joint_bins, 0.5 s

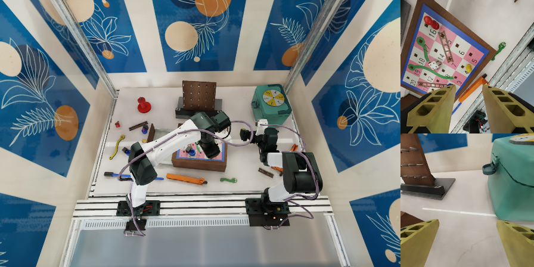R joints 0 88 22 41 -12 3, 380 -273 90, 88 20 -42, 16 -98 -13, 93. L joints -57 113 112 -81 1 6, 218 -35 187, 6 -12 -99, -88 -47 0, 43. Camera -146 7 973, 50 0 -87, -2 -100 -1

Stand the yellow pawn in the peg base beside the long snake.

128 128 128 128 128 128 255 128 127 116 139 128 128 117
